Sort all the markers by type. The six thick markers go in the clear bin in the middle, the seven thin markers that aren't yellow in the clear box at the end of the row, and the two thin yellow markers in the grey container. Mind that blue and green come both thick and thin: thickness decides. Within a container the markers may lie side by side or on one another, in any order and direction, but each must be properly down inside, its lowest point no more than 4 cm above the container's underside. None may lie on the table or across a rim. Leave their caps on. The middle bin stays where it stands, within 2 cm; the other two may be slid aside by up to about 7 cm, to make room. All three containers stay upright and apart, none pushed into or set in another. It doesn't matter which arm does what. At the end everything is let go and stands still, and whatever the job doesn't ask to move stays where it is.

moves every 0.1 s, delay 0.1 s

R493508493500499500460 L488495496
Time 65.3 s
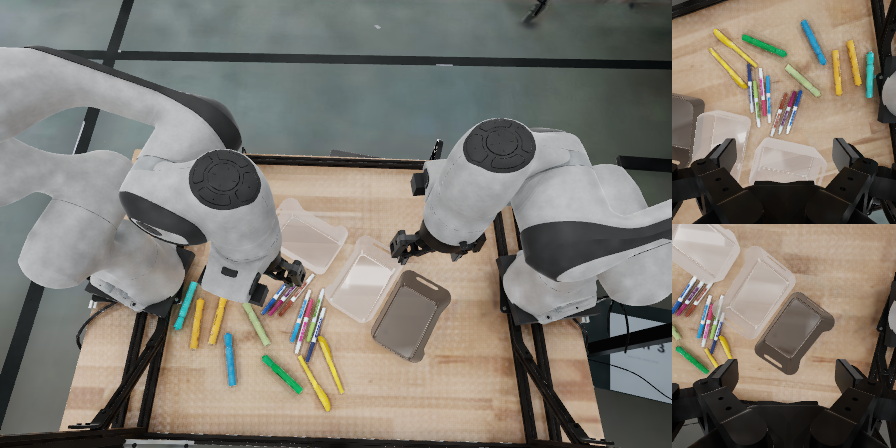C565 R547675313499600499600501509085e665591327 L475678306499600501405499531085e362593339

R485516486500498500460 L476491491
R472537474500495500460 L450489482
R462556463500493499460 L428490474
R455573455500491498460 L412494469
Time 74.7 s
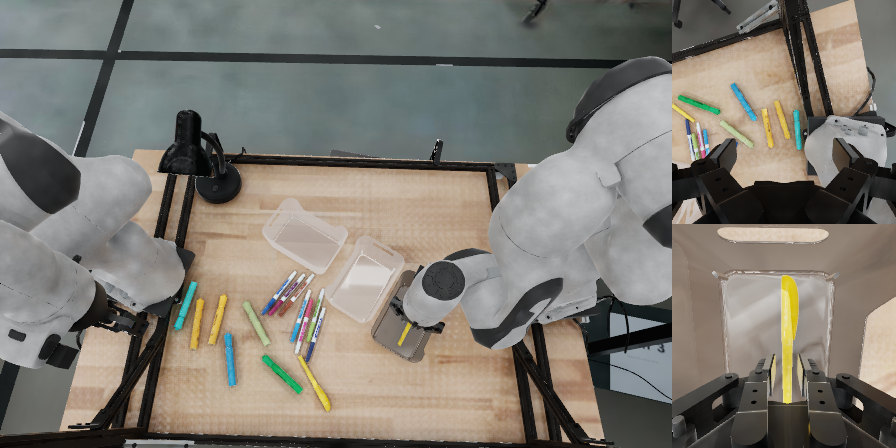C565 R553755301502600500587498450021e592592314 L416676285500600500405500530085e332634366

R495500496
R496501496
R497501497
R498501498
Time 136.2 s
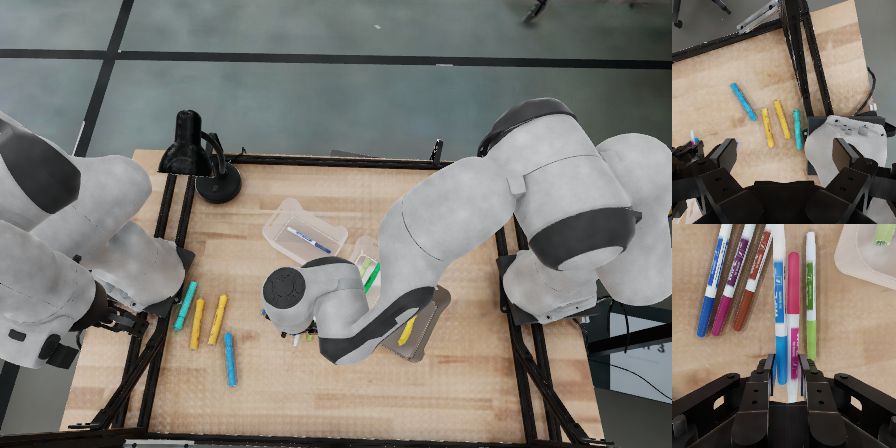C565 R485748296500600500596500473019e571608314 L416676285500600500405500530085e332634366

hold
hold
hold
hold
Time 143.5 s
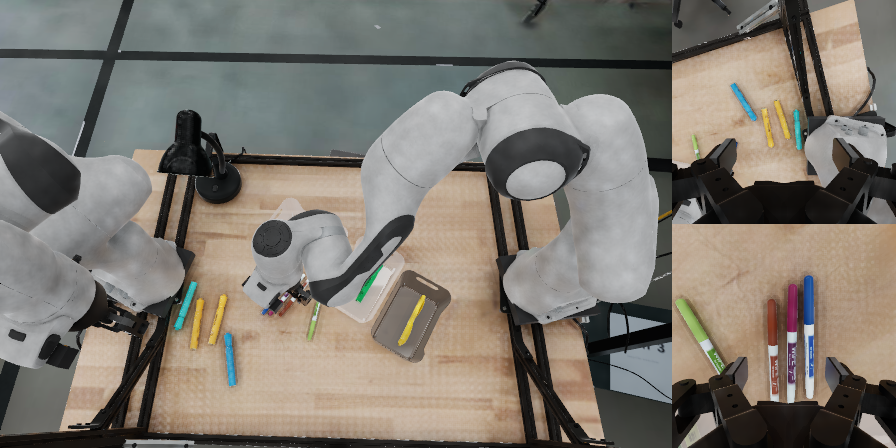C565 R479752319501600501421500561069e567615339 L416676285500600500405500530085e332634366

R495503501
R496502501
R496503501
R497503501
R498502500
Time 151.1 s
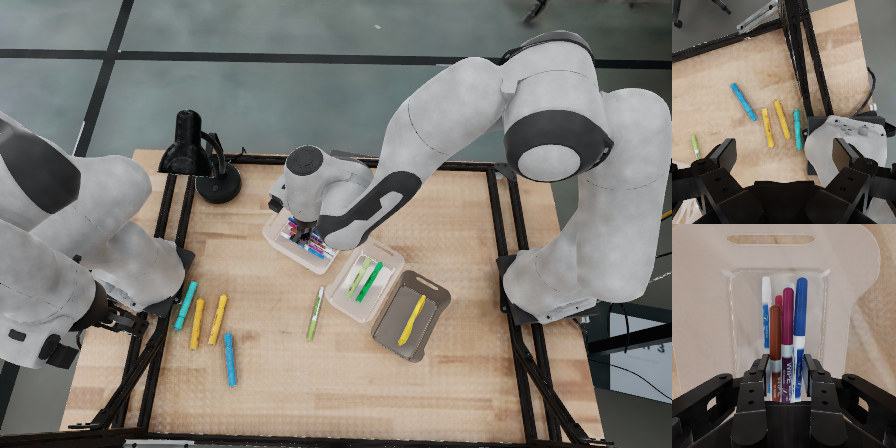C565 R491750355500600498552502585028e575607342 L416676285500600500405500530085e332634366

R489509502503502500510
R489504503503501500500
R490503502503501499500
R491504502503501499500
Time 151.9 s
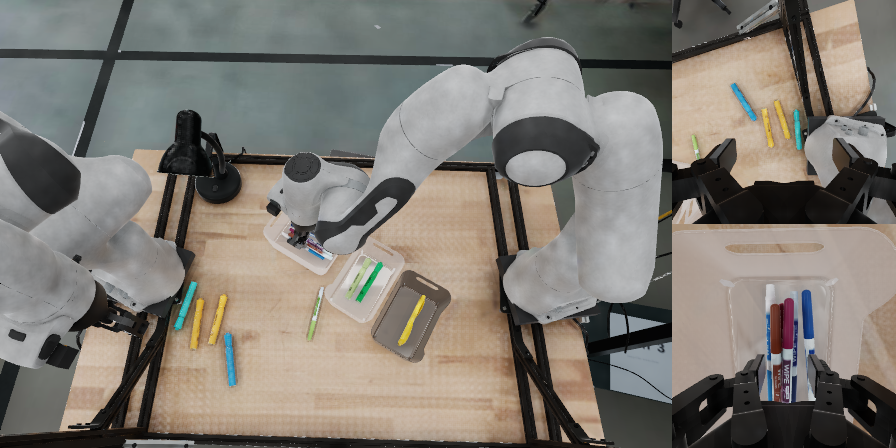C565 R489753355499600499553501585039e572610342 L416676285500600500405500530085e332634366

R500502502
hold
R501498501
R501498500
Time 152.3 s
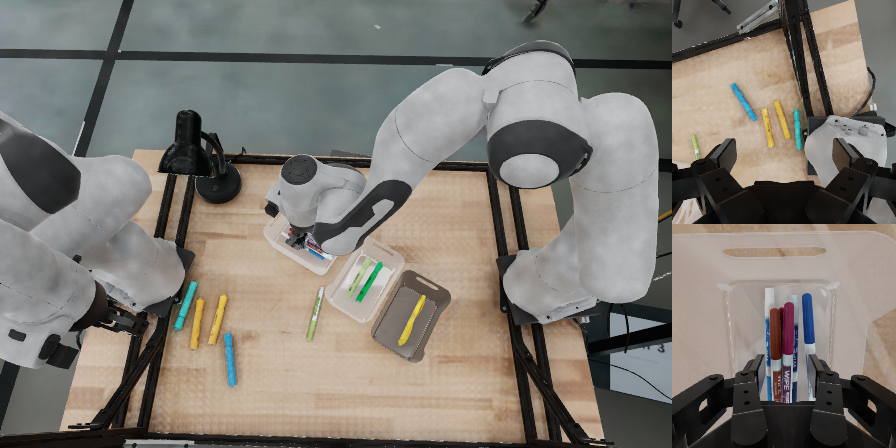C565 R488754356500600500553500584039e571611342 L416676285500600500405500530085e332634366

R501498499
R502498499
R502498499
R502498499
R502498499
R502498499
R502486499
R502473499
R502454493
R503439486
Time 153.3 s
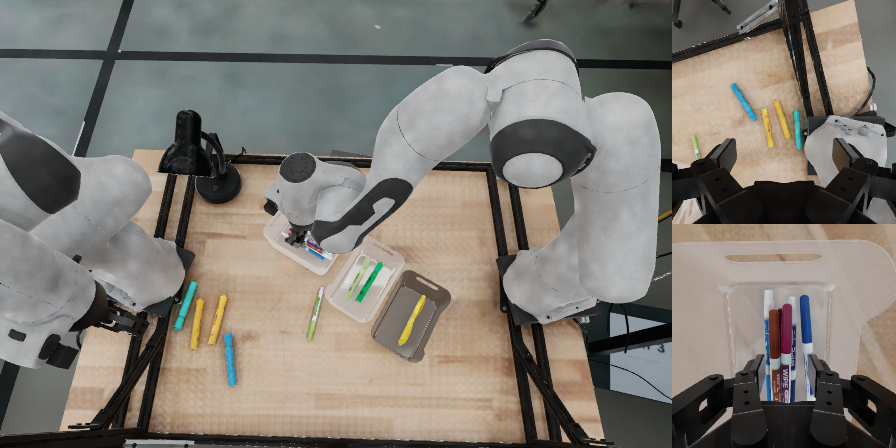C565 R488751356501600501553499585039e572609342 L416676285500600500405500530085e332634366

R507438464499512501485
R512443445498525501485
R517458429498537501489
R519471422498543500500
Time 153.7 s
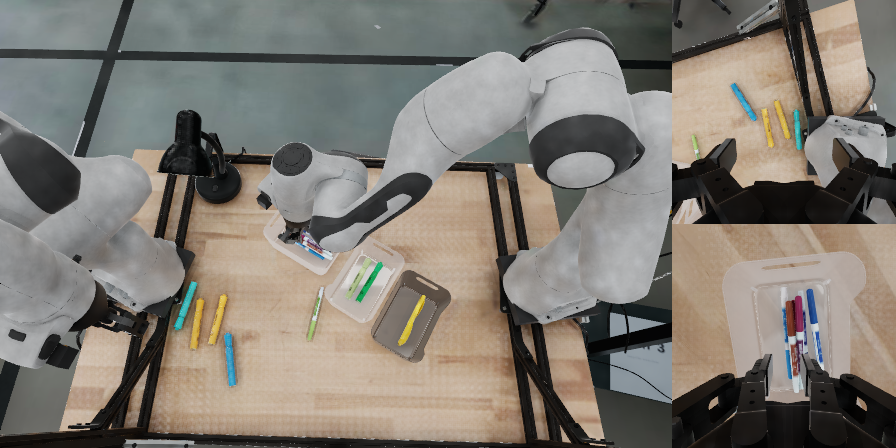C565 R487734348500600502564499577025e580601336 L416676285500600500405500530085e332634366

R519484423498547500500
R518491429498549500500
R516499434498551500500
R515504436498551501500
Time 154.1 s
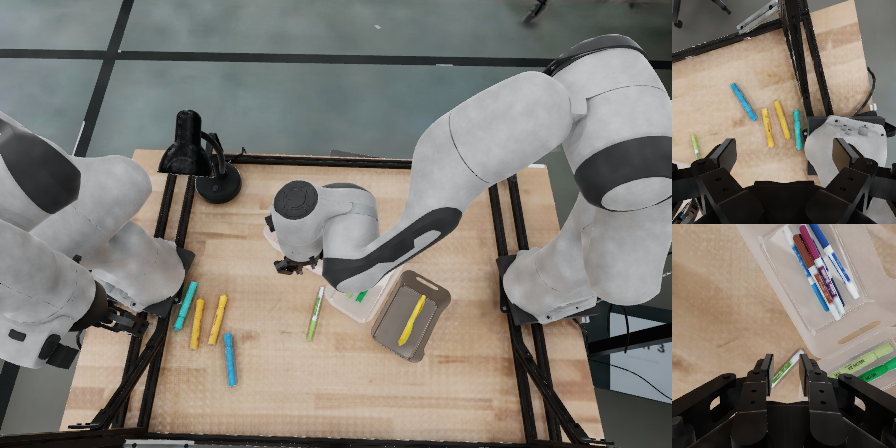C565 R490729324500600501591499541024e585596327 L416676285500600500405500530085e332634366

R512519442498549501500
R510532446498546501500
R506543464498535502500
R502552479498526502500
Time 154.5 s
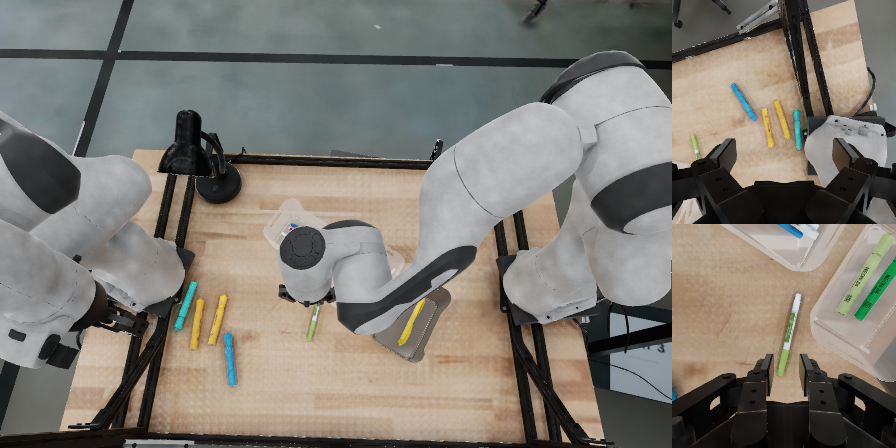C565 R495732306501600501600499495024e584597320 L416676285500600500405500530085e332634366

R498550493498516502500
R496544500498510501500
R495535501498505501500
R493527499499503502500
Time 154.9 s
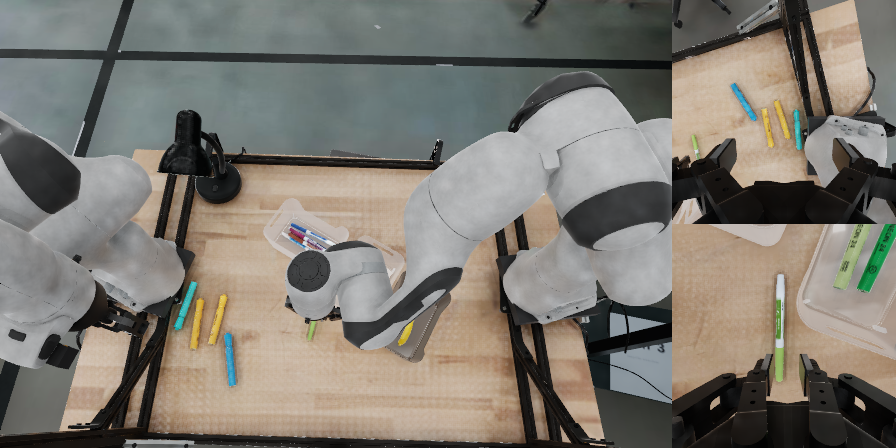C565 R497745303502600501598498479024e578601317 L416676285500600500405500530085e332634366

R491521497499503502500
R490518496499502502500
R491513497499502502500
R491510498499502503500
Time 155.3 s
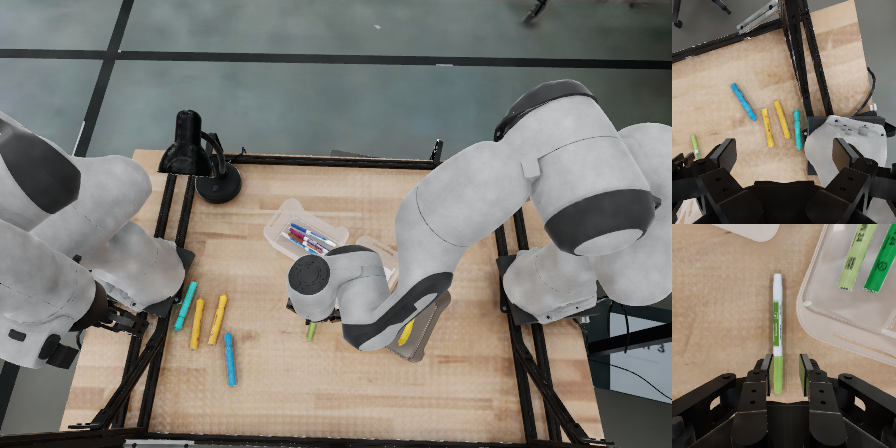C565 R497750303502600501598498478024e575604317 L416676285500600500405500530085e332634366

R491507498499502503500
R492506498499501502500
R493505498
R493506498
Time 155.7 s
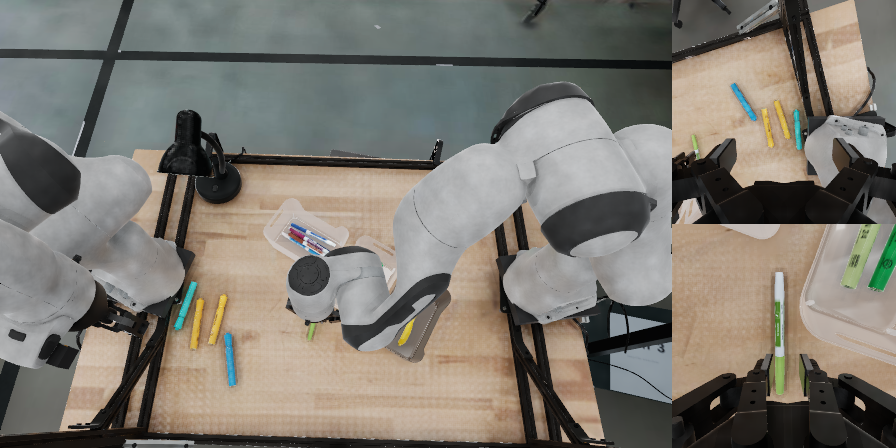C565 R496751303502600501598499478024e574605317 L416676285500600500405500530085e332634366

R494505498
R496505498
R498503499
hold
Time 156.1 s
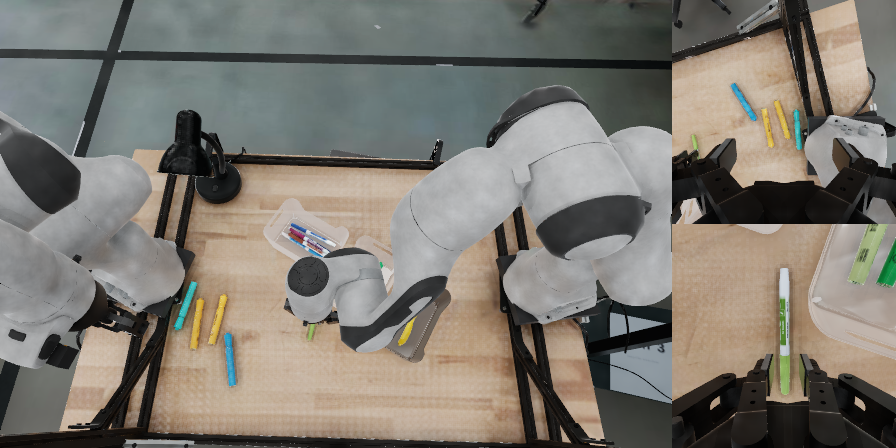C565 R495752303501600501597500477024e573606316 L416676285500600500405500530085e332634366

hold
hold
hold
hold
hold
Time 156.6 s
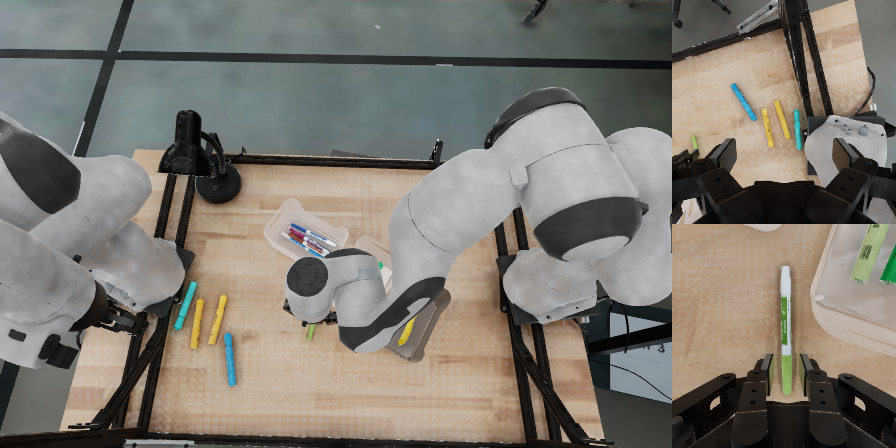C565 R494753302500600500597500477024e572606316 L416676285500600500405500530085e332634366

hold
hold
hold
hold
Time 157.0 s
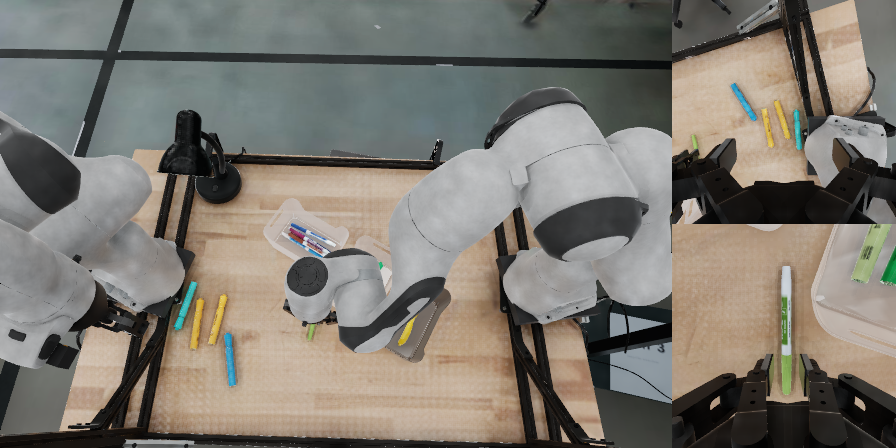C565 R494753302500600500597500477024e572606316 L416676285500600500405500530085e332634366

R501508501
R501517501
R501520501
R501521500
R500518500
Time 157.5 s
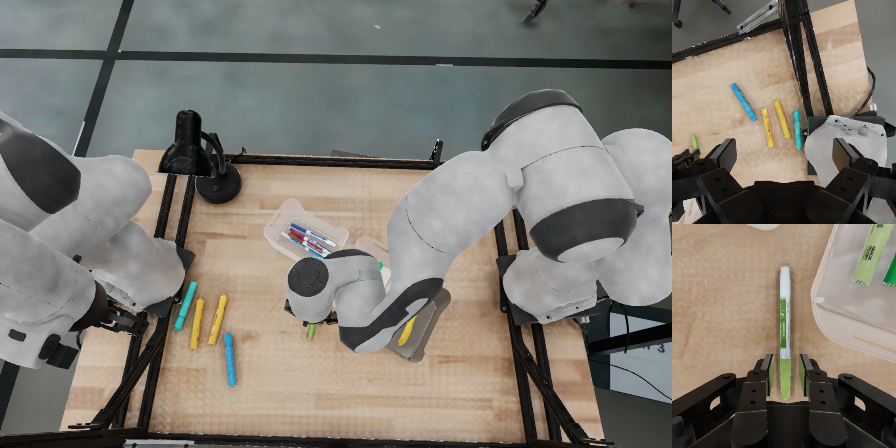C565 R495755303501600500597499477024e571607316 L416676285500600500405500530085e332634366

R498514499
R497510499
R496509499
R496508499
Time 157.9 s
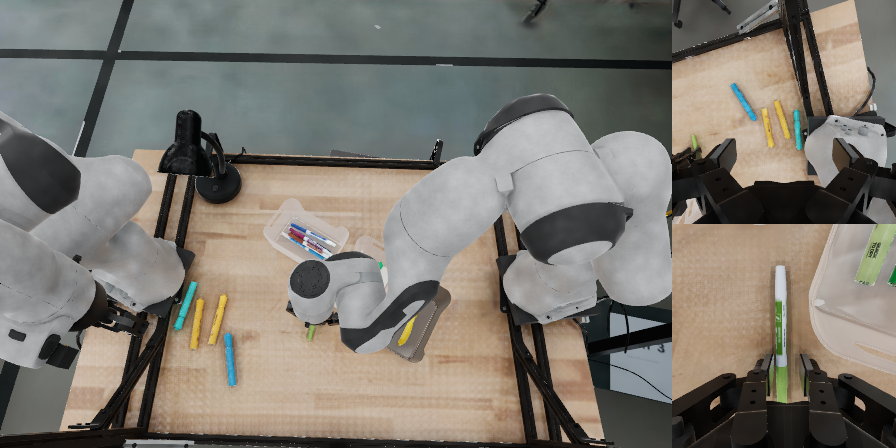C565 R496758303501600500597499477024e570609316 L416676285500600500405500530085e332634366

R496509499
R496508499500499501476
R496506499500499501476
R497505499500500501479
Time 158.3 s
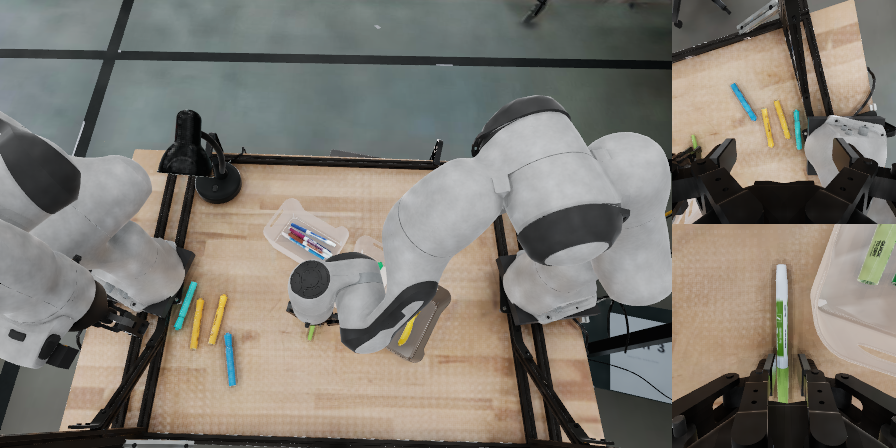C565 R495759303500600500597500477016e569610316 L416676285500600500405500530085e332634366

R498504499500500500488
R496495499500500500490
R494487500500500500490
R491472501500500500490
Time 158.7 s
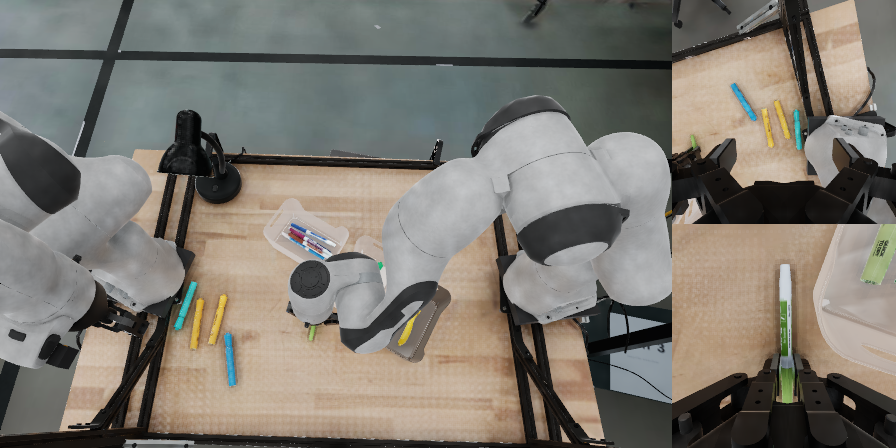C565 R495759303500600500597500478011e569610316 L416676285500600500405500530085e332634366

R491459502
R495463502
R499472502
R504484502
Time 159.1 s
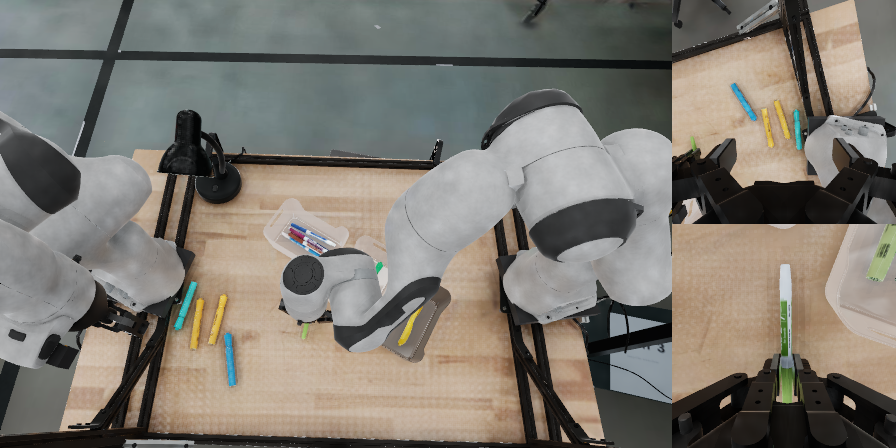C565 R491751303498600500597502478011e572607316 L416676285500600500405500530085e332634366

R506493502
R507498502
R507498502
R506497502
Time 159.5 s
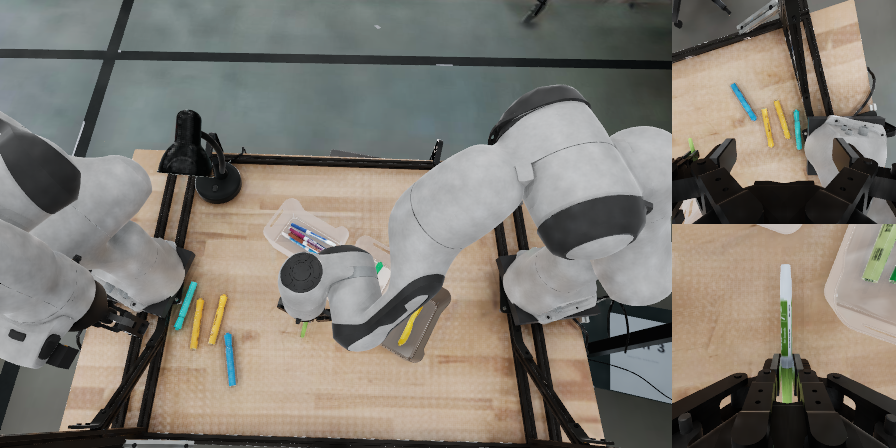C565 R491749303499600500597501478011e573605316 L416676285500600500405500530085e332634366

R504497502
R503497501
R502497499
R502498498
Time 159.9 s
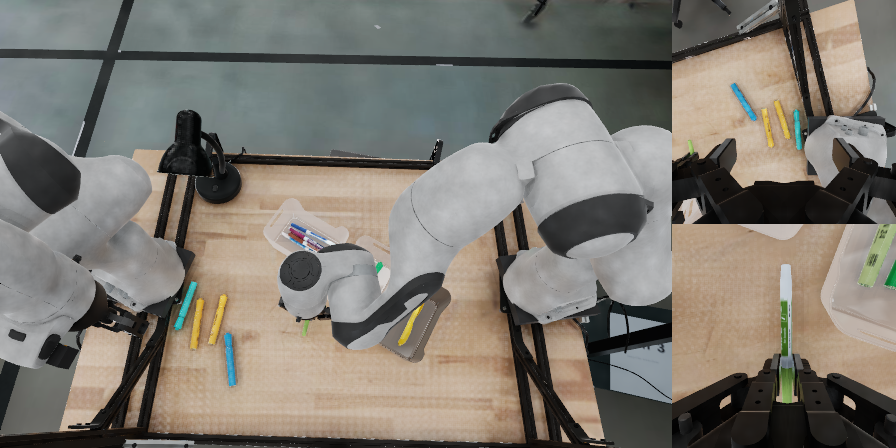C565 R492749304500600500597500478011e573605317 L416676285500600500405500530085e332634366

R502499498
R501500498
hold
hold
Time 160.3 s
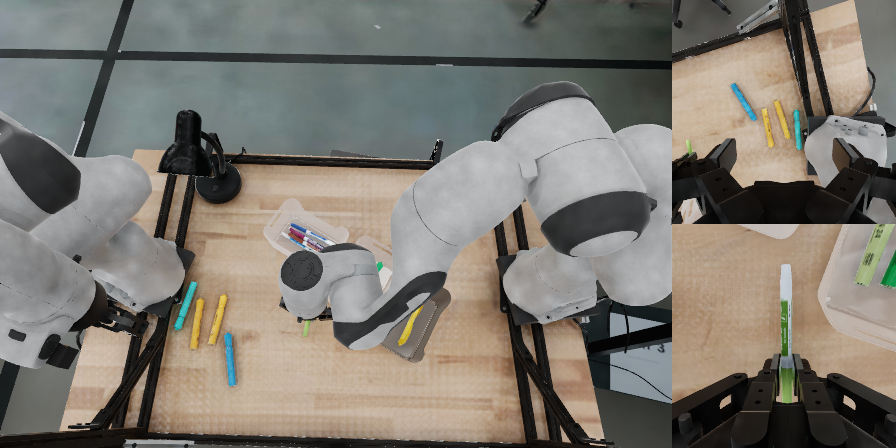C565 R492748303500600500598500478011e574605317 L416676285500600500405500530085e332634366

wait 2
R496488502500494500490
R493475504500488500490
R490456515500476500490
R487442526500466500490
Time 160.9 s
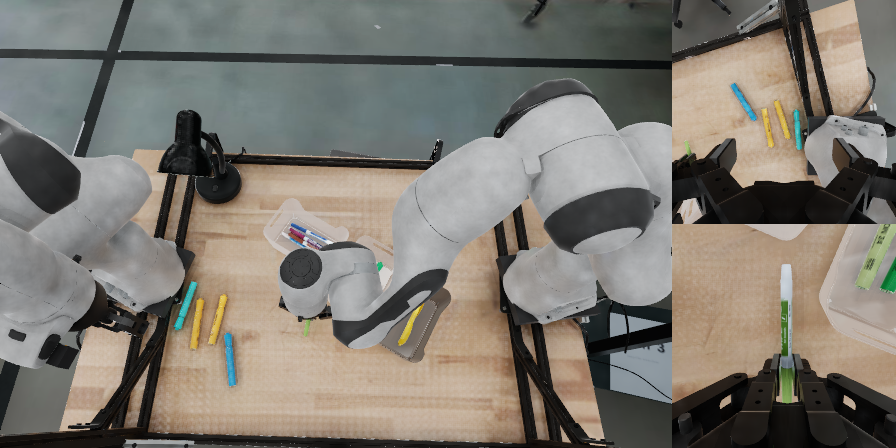C565 R492745304501600499599499485011e576603318 L416676285500600500405500530085e332634366

R489445543501457501490
R492454555501453501490
R499475564502451501490
R504492567502450500490
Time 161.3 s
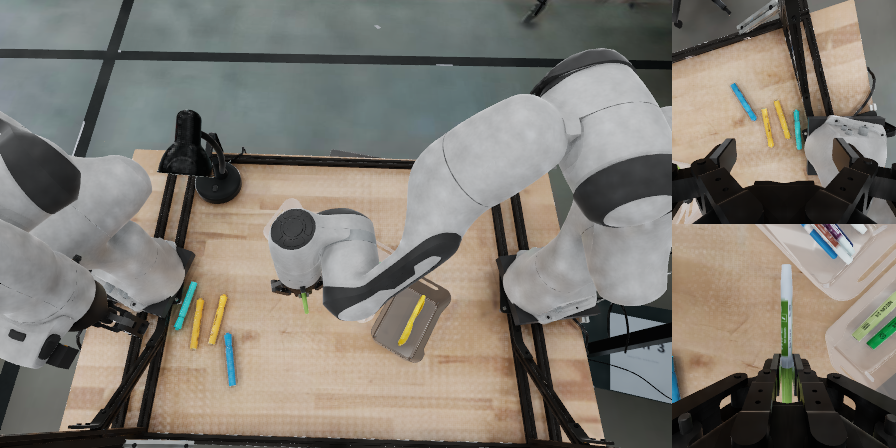C565 R489730315500600498597501526011e583597324 L416676285500600500405500530085e332634366

R509508570502449500490
R512517572502449500490
R511529569502457500490
R507539565502466501490
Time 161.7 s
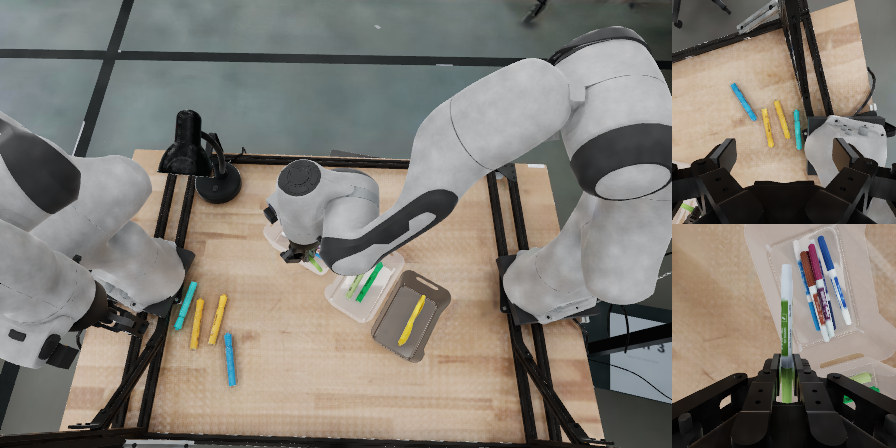C565 R492729337501600498573501569011e585596332 L416676285500600500405500530085e332634366

R501553545502478501490
R497563526501487501490
R493560510501493501490
R490552503502496501490
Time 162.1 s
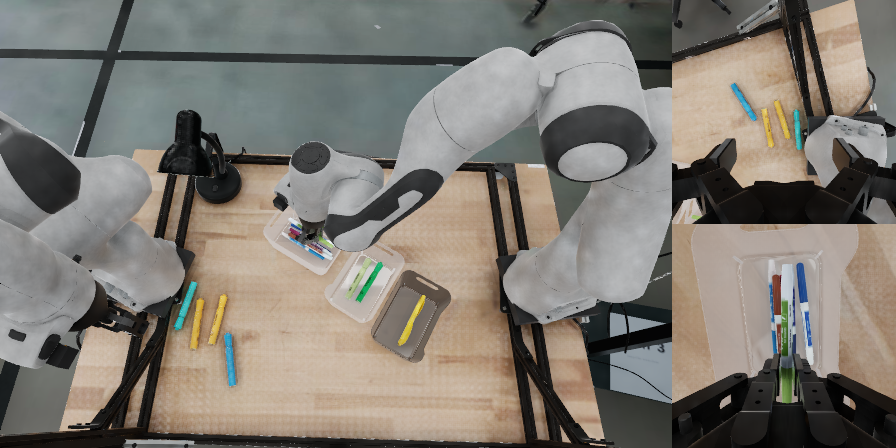C565 R496741351501600498557501582011e581600339 L416676285500600500405500530085e332634366

R488536503502497502514
R486522506503498502511
R487512507503498502510
R488507508504498502500
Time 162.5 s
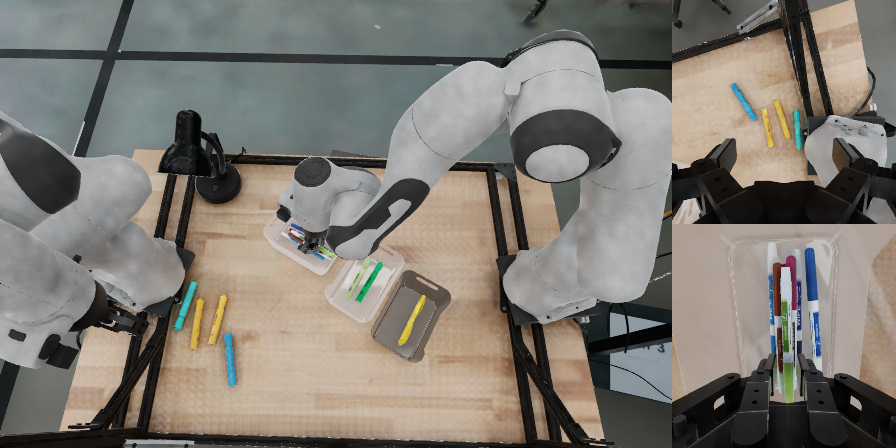C565 R496751350502600497555502583020e576606341 L416676285500600500405500530085e332634366

R489506507504498502500
R490506507503498501500
R490507507503499501500
R491507505
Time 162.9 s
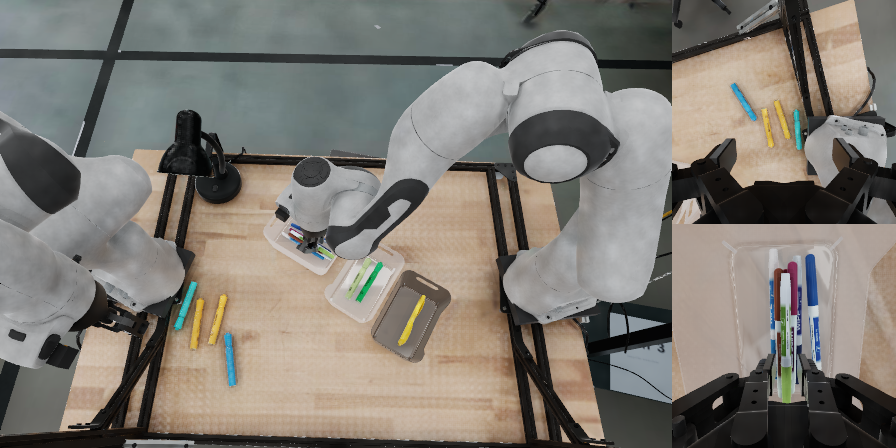C565 R495751350501600498554501584021e575606342 L416676285500600500405500530085e332634366

R493507503
R496505500
R498502499
hold
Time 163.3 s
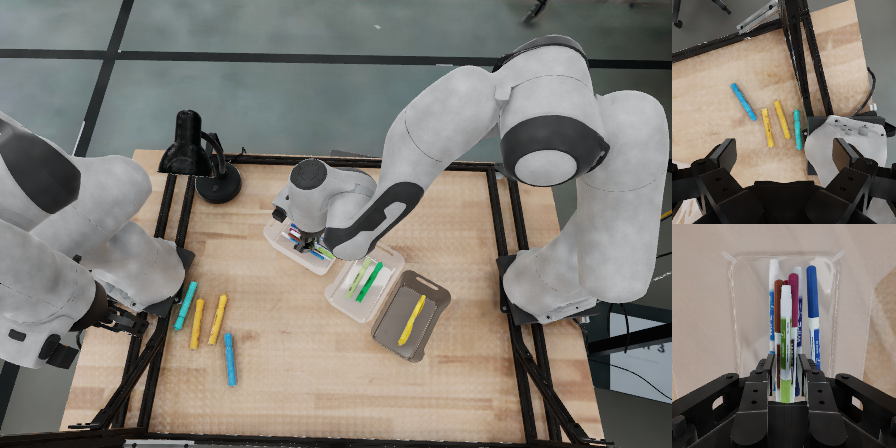C565 R493753351500600500553500585021e573608341 L416676285500600500405500530085e332634366

R501498500
R501498501
R502498501
R502498500
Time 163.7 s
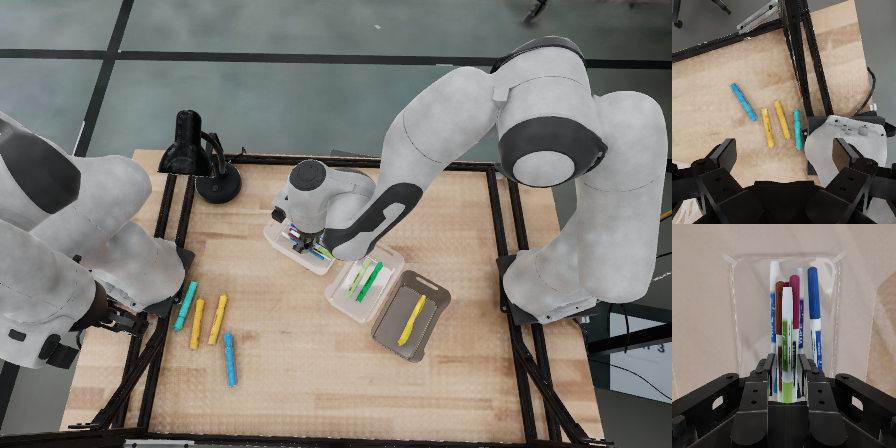C565 R493753351500600500554500584021e573608341 L416676285500600500405500530085e332634366

R502498500
R502498500
R502498500
R502498500
R502484500 L507510498502498500460
R502470500 L514520496504496500460
R511448500 L526544492508489500460
R523432499 L535564488513484500460
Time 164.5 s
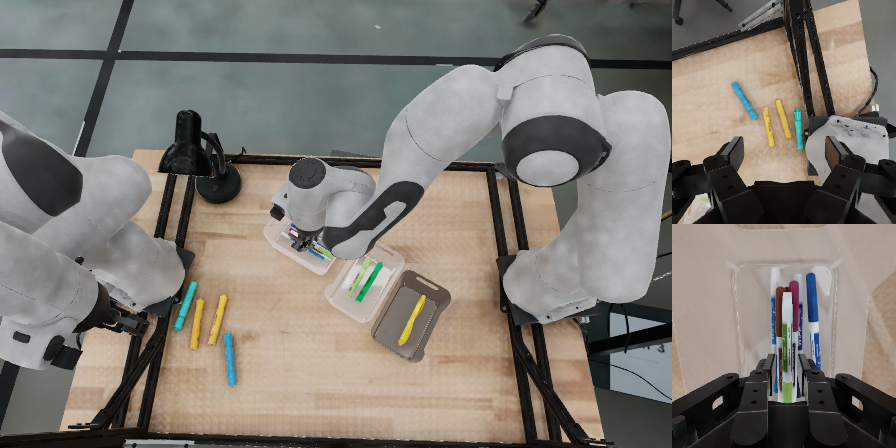C565 R492750352499600500554500584021e575606341 L418679284501600501404501528068e332632364

R545426498 L541580485516478501466
R564426496 L542588484518475503476
R581434496498499499500 L541591482516475505484
R591441496498498499500 L539593479513476506494e591403372
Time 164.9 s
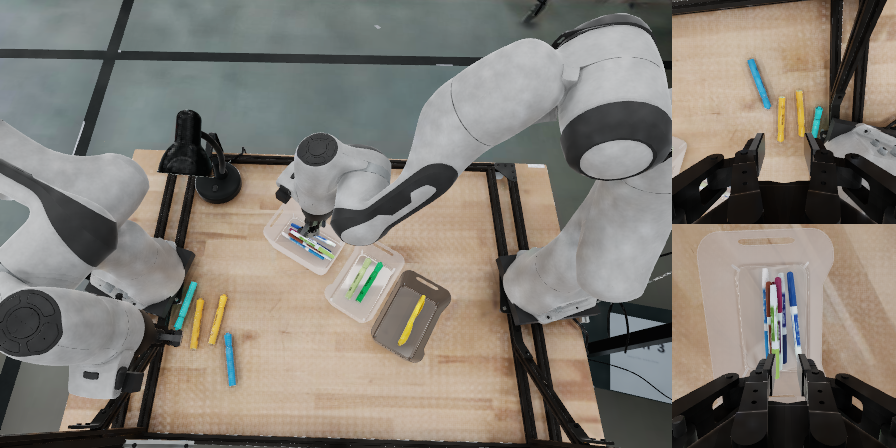C565 R499730354499600502555499583021e590595336 L431699283506599515400505507033e337617348

R596447495498498499500 L535594475508478507500e618414377
R598450495498498499500 L532594470504480508500
R598452495 L523585469500485509500
R597453496 L515575470497490510500
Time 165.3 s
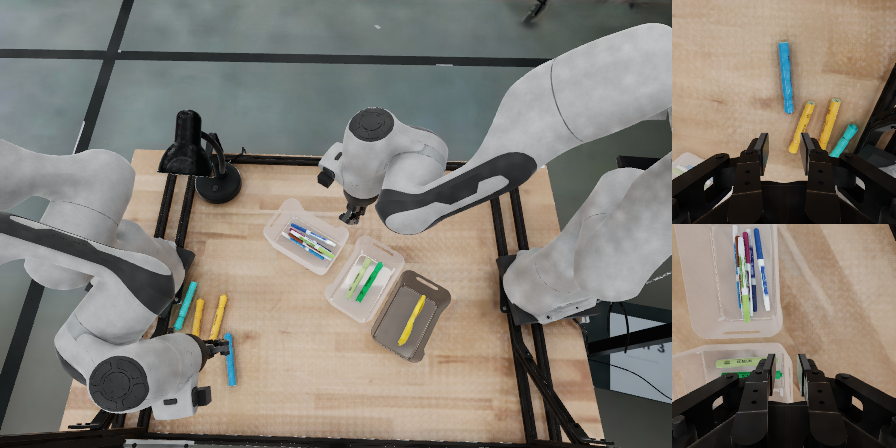C565 R523715355501600501555498583021e614585326 L444724283505595530401510487030e359596316

R591457497498498501500 L504559472493493510500
R584461496498498502500 L497546474491495509500
R564475495498498503500 L494533478491497508500
R547488493498497503500 L495525482492498505500
